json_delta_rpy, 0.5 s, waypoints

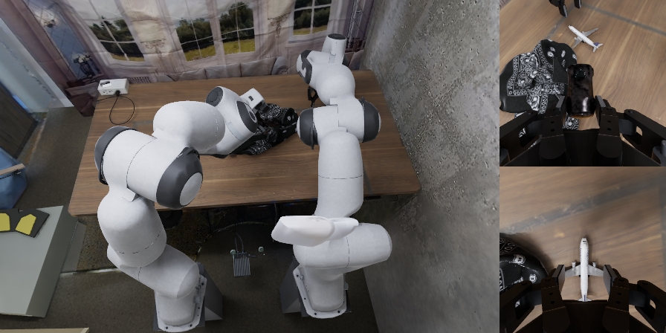R 703 -381 100, -14 4 -99, -30 -95 0, 47. L 523 -104 216, 28 -52 -81, -88 -47 0, 34. Camera -200 2 1129, 51 -3 -86, -8 -100 -1

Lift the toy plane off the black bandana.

{"right": {"position": {"x": -8.4, "y": 0.7, "z": -78.7}, "rotation": {"roll": -0.5, "pitch": -0.3, "yaw": -0.2}, "grip": 0.54}, "left": {"position": {"x": -2.2, "y": 1.5, "z": 0.8}, "rotation": {"roll": 0.0, "pitch": 0.0, "yaw": -0.1}, "grip": 0.00}}
